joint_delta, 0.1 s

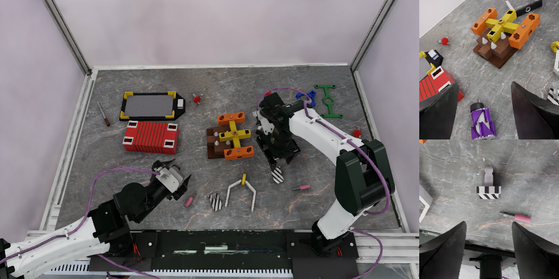R joints 25 96 70 -62 0 1, 243 -191 90, 5 2 -100, 41 -91 0, 52. L joints -62 25 12 6 -23 16, 185 117 175, 78 -62 -11, -62 -71 -32, 59. Camera -172 6 956, 50 3 -86, 1 -100 -3

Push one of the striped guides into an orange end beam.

R501506499504501502499 L500500500500500500501
